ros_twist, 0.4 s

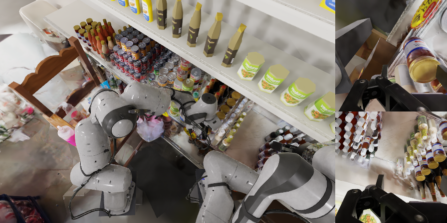R 38 -431 664, 42 -22 -88, 38 93 -5, 89. L 274 -241 258, -9 -13 -99, 98 -21 -6, 78. Camera -127 13 1275, 48 -3 -88, -4 -100 1

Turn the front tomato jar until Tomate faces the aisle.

right_twist: {linear: {x: 0.000, y: 0.000, z: 0.000}, angular: {x: 0.00, y: 0.00, z: 0.00}}
right_gripper: {position: 0.089}
left_twist: {linear: {x: 0.040, y: -0.050, z: -0.030}, angular: {x: 0.00, y: 0.00, z: 0.00}}
left_gripper: {position: 0.078}
